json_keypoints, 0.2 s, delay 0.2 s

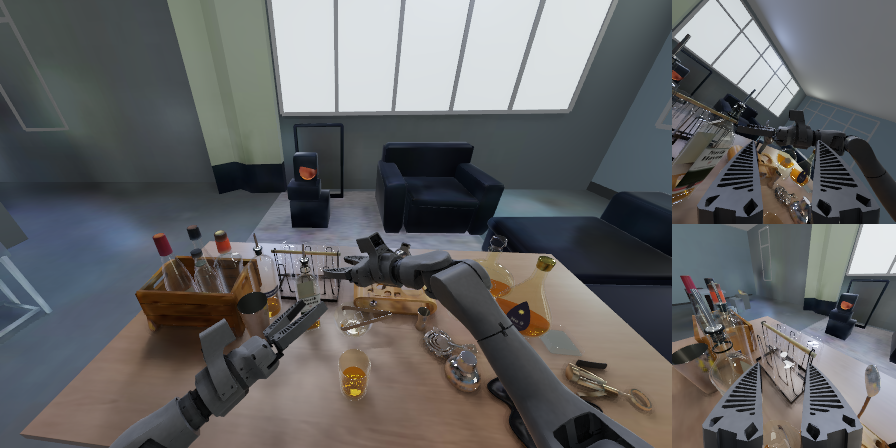R 485 15 199, 65 60 -47, 68 -74 0, 79. L 268 81 264, 69 -71 14, -63 -49 60, 103. Base. Camera -117 23 696, 87 -1 -50, -2 -100 -1
{"right": {"points": [406.5, -56.6, 254.5, 450.9, 51.9, 198.7, 518.2, -21.3, 198.4]}, "left": {"points": [184.9, 166.1, 246.6, 229.2, 50.8, 300.8, 306.5, 111.3, 226.7]}, "base": [0.0, 0.0, 0.000]}

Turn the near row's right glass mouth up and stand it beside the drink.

{"right": {"points": [435.5, -34.7, 231.6, 479.2, 73.8, 174.7, 547.3, -0.4, 174.6]}, "left": {"points": [185.0, 166.1, 246.6, 228.8, 50.5, 301.1, 306.9, 111.6, 226.2]}, "base": [-0.2, -0.1, 0.000]}
